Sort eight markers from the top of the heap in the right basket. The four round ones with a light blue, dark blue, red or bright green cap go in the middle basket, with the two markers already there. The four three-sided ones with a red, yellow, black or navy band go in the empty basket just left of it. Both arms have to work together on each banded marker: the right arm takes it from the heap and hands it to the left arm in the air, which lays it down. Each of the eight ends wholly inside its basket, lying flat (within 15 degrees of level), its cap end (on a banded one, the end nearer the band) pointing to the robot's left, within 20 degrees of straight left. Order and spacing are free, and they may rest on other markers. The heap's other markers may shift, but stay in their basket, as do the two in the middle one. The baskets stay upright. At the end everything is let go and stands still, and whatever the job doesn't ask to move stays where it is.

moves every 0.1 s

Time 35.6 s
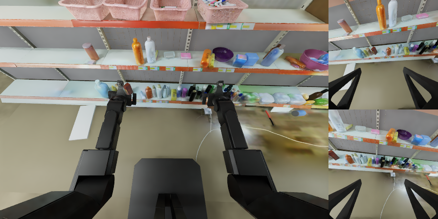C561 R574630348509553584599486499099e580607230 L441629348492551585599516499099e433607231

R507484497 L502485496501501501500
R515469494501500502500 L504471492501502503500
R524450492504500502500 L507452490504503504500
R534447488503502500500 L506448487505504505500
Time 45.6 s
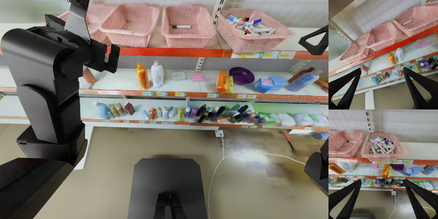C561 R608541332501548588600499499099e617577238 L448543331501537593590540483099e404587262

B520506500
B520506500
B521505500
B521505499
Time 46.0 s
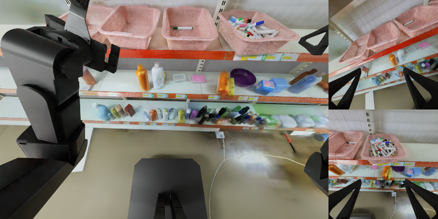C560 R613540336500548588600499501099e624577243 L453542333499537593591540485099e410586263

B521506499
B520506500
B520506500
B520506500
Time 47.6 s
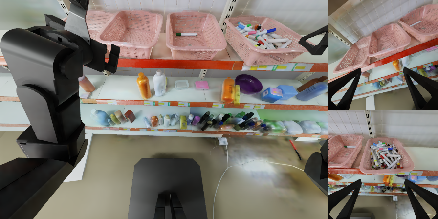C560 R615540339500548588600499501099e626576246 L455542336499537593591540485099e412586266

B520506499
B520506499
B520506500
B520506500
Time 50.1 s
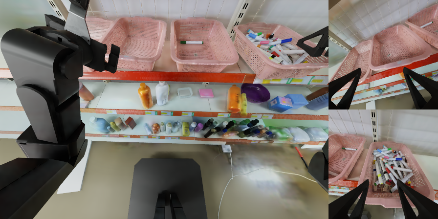C561 R610542333496549587599493509056e625574236 L452542328501537593590540484099e409586258

R505501528496489488460e532455504
R508506526493490484474
R504505529495490488490
R502507529495489489500
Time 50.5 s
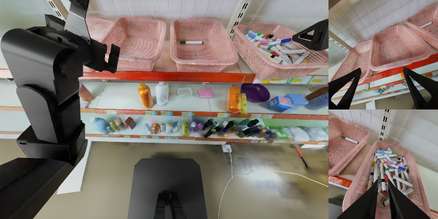C561 R609545343491556582593475528021e633560240 L452542328501537593590540484099e409586258

R506507528494490488500e510469521
R509505528495491488500e508469522
R508506528494491487500
R507508529494492488500
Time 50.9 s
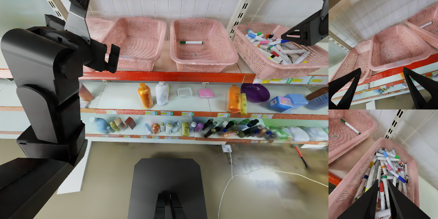C561 R610548353489564576580461545021e635550250 L452542328501537593590540484099e409586258

R505507530495491489500
R501509530495491489500
R499511530494491489500
R498510528495491490500
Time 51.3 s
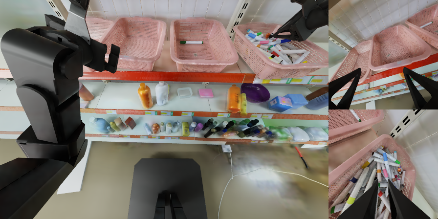C561 R610552364490572569563451560021e632544261 L452542328501537593590540484099e409586258

R501507524496493492500
R501506519496495493500
R501502512498498496500
R498501511499497498500
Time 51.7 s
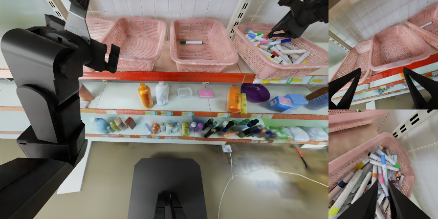C561 R611554370492575565554448566021e629540268 L452542328501537593590540484099e409586258

R499502510499496496500
R498501512498497497500
R496500511499497497500
R497500510499498497500
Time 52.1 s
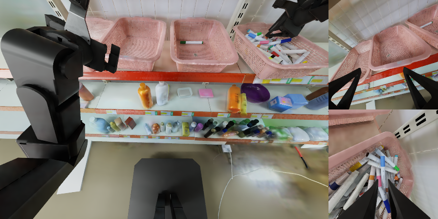C561 R611556373493577563548447570021e627537272 L452542328501537593590540484099e409586258

R498501509499498497500
R498499510499497497500
R497498506
R498497504
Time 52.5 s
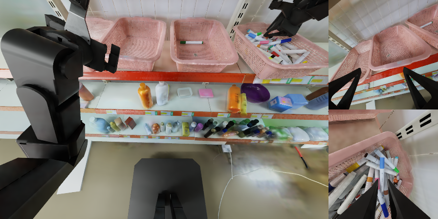C561 R611556375493578562545447572021e626535274 L452542328501537593590540484099e409586258

R498498502
R499498502
R498498502
R499498502
R498498502
R499498502
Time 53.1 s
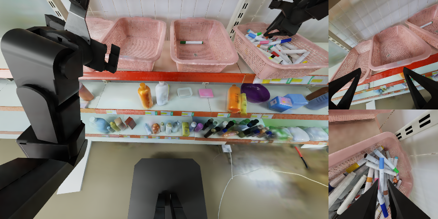C561 R611556375493578562545447572021e626535274 L452542328501537593590540484099e409586258

hold
hold
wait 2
R499504503495500501500
R498508505491500503500
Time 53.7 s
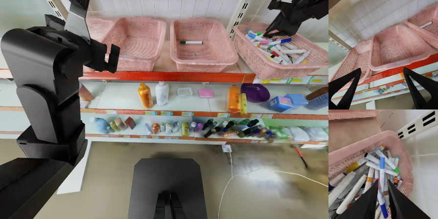C561 R610557376492581559544450574021e624534277 L453542328501537593590540484099e409586258

R496510510488501506500
R498514509486502506500
R499517509490502506500
R500518509494502504500
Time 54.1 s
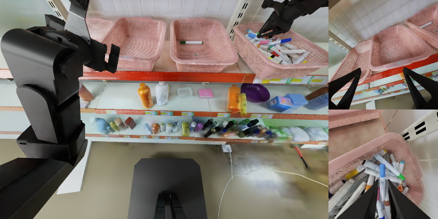C561 R608561380487587547547463580021e618527285 L452542328501537593590540484099e409586258

R503520505495502501500
R500515505
R500507503
R501504500
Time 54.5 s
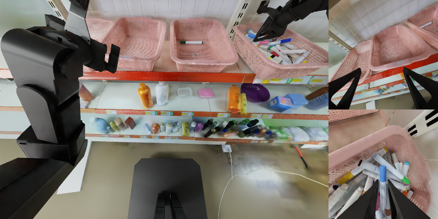C561 R609565382487588545548466581021e615525288 L452542328501537593590540484099e409586258

R500504499
R500504499
R499504499500500500479
R499504499500500500479
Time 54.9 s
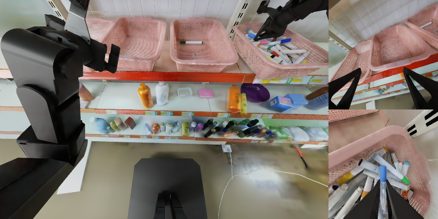C561 R609565382487588545548466581012e615525288 L452542328501537593590540484099e409586258

R500503499500500500489
R500503498499500500488
R500503499500500500488
R495498502506501501490
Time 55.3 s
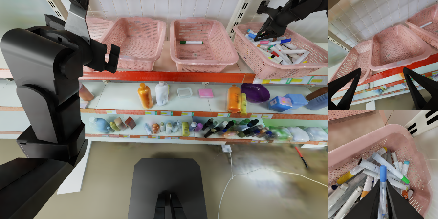C561 R608565382488588546549465580012e616527287 L453542328501537593590540484099e409586258

R491493503510502500490
R487479500514500497490
R488464498517499493490
R475457492514496490490
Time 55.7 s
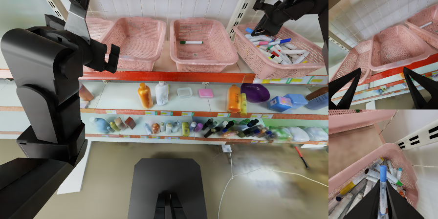C561 R602559383494580560547449572012e619534283 L453542328501537593590540484099e409586258

R464459486510494488490
R473475491507494494490
R489490496504497499490
R503499499
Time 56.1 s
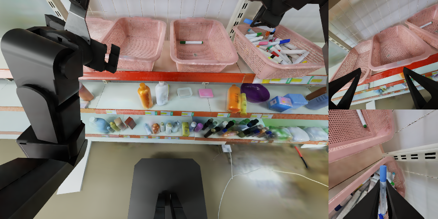C561 R593551380497576565538440571012e620536282 L452542328501537593590540484099e409586258

R503501499e503496498
R503498500e503495498
R506498499
R506496499
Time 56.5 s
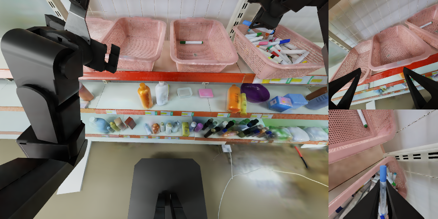C561 R594552380497576565539441571012e620536281 L452542328501537593590540484099e409586258

R504496500
R502496501
R500497501
R501497501
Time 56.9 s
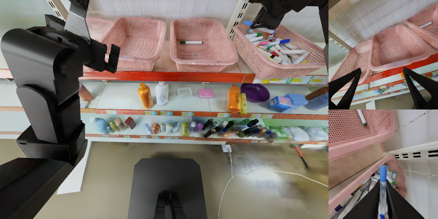C561 R594552380497576565539441571012e620536281 L452542328501537593590540484099e409586258

R501497500
R501497500
hold
hold
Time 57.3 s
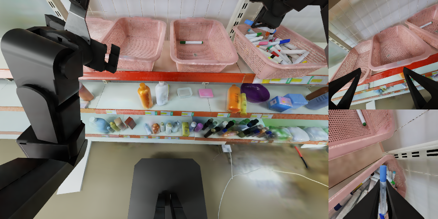C561 R595551380497576565539441570012e621536281 L452542328501537593590540484099e409586258

hold
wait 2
R484500497499496498490
R470500493499494496490
R470500495500494496490
